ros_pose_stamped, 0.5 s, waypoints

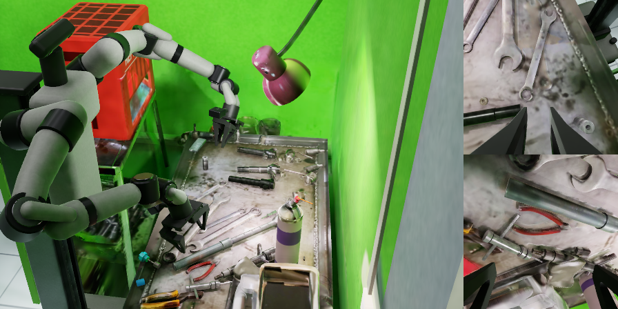R 356 -124 121, 25 5 -97, 41 90 16, 89. L 353 330 143, -21 -56 -80, -94 35 0, 21. Camera 628 -1183 1077, -13 83 -54, 99 15 0
right_pose: {position: {x: 0.3563, y: -0.1245, z: 0.1208}, orientation: {x: 0.217, y: 0.968, z: 0.054, w: 0.117}}
right_gripper: {position: 0.0890}
left_pose: {position: {x: 0.3533, y: 0.3298, z: 0.1425}, orientation: {x: 0.543, y: -0.777, z: 0.181, w: 0.261}}
left_gripper: {position: 0.0207}

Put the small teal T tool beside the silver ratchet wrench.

right_pose: {position: {x: 0.2150, y: -0.1104, z: 0.0736}, orientation: {x: 0.176, y: 0.980, z: -0.017, w: 0.093}}
left_pose: {position: {x: 0.3532, y: 0.3297, z: 0.1426}, orientation: {x: 0.543, y: -0.777, z: 0.181, w: 0.261}}
left_gripper: {position: 0.0217}
